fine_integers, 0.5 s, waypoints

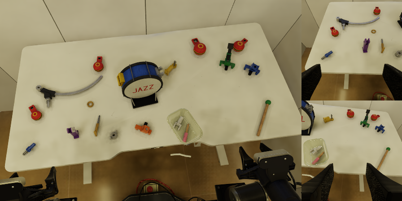R 116 -315 228, 83 2 -55, 9 -99 10, 53. L 98 316 202, 81 8 -59, 8 -100 -2, 100. Camera -7 -15 868, 43 -3 -90, -7 -100 -1
11632,-31452,22835,27239,1981,14640,5324,9782,31645,20244,-27477,-1009,-14012,9980

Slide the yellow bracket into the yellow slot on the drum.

22388,-26917,30416,28185,5831,12382,4250,9782,31645,20244,-27477,-1009,-14012,9980
